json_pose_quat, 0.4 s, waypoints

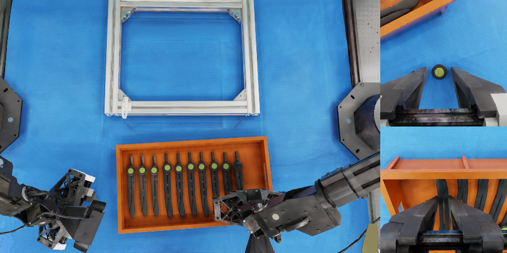R -178 -134 27, 11 0 -99, -8 100 -1, 12. L -203 203 16, -13 -35 -93, -94 35 0, 30. Camera -162 16 787, 19 -4 -98, 1 -100 4
{"right": {"position": [-0.178, -0.134, 0.027], "rotation": [0.055, -0.039, 0.998, -0.002], "gripper": 0.012}, "left": {"position": [-0.203, 0.203, 0.016], "rotation": [0.156, 0.560, -0.806, 0.110], "gripper": 0.030}}

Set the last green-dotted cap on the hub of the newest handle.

{"right": {"position": [-0.177, -0.136, 0.018], "rotation": [0.054, -0.039, 0.998, -0.004], "gripper": 0.004}, "left": {"position": [-0.203, 0.203, 0.014], "rotation": [0.156, 0.562, -0.805, 0.111], "gripper": 0.031}}
